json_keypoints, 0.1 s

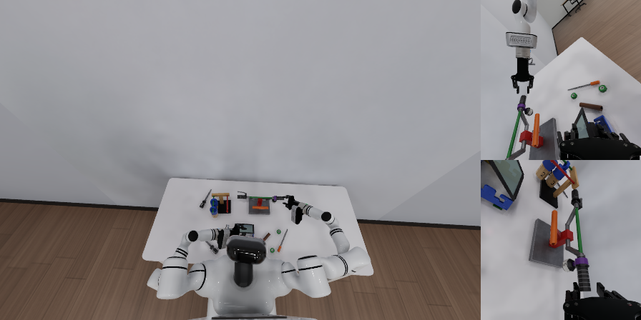R 458 -287 167, 64 46 -61, 71 -3 71, 35. L 267 -12 144, 23 -82 -53, -76 19 -62, 36. Camera -102 11 1281, 63 -1 -78, -1 -100 0
{"right": {"points": [381.2, -342.6, 240.5, 438.5, -286.0, 147.4, 477.1, -287.8, 186.1]}, "left": {"points": [239.4, 85.9, 207.9, 245.3, -6.9, 127.1, 287.7, -17.6, 161.7]}}

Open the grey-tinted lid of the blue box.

{"right": {"points": [381.1, -342.8, 240.5, 438.0, -286.3, 146.9, 477.5, -288.2, 186.5]}, "left": {"points": [259.8, 83.8, 223.5, 264.0, -10.9, 145.0, 310.2, -17.1, 174.2]}}
